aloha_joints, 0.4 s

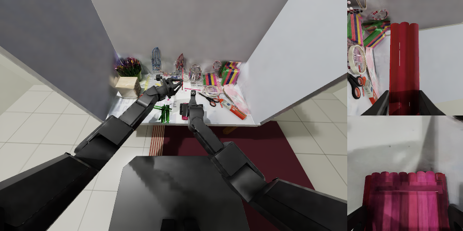R joints -13 4 36 -90 -4 -38 58, 570 -79 21, 67 -3 -74, -4 -100 0, 84. L joints 29 -15 -39 72 114 -10 -30, 639 -14 164, 48 -87 8, -16 0 99, 31. Torso joints 280. Base. Camera 219 26 528, 51 0 -86, 0 -100 0
[0.508, -0.262, -0.679, 1.265, 1.994, -0.167, -0.527, 0.31, -0.221, 0.065, 0.622, -1.566, -0.074, -0.661, 1.013, 0.84, 0.280, 0.000, 0.000, 0.000]

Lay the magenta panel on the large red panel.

[0.508, -0.262, -0.677, 1.273, 1.994, -0.167, -0.527, 0.26, -0.221, 0.065, 0.622, -1.566, -0.074, -0.661, 1.013, 0.79, 0.280, 0.000, 0.000, 0.000]
